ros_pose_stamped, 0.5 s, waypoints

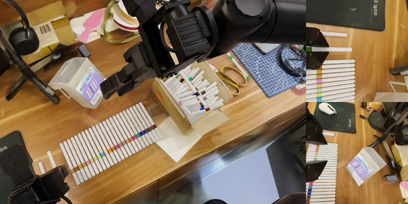R 461 -24 230, 29 50 -82, 7 -86 -50, 34. L 414 194 51, 44 -2 -90, 0 -100 2, 9. Camera 163 45 768, 38 -22 -90, -50 -86 0
right_pose: {position: {x: 0.4614, y: -0.0244, z: 0.2302}, orientation: {x: -0.953, y: 0.007, z: -0.148, w: 0.263}}
right_gripper: {position: 0.0340}
left_pose: {position: {x: 0.4141, y: 0.1938, z: 0.0511}, orientation: {x: 0.975, y: 0.001, z: 0.224, w: 0.012}}
left_gripper: {position: 0.0087}

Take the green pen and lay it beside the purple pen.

right_pose: {position: {x: 0.4628, y: -0.0265, z: 0.2302}, orientation: {x: -0.954, y: 0.007, z: -0.150, w: 0.261}}
right_gripper: {position: 0.0351}
left_pose: {position: {x: 0.4110, y: 0.2021, z: 0.0237}, orientation: {x: 0.977, y: -0.001, z: 0.215, w: 0.002}}
left_gripper: {position: 0.0220}
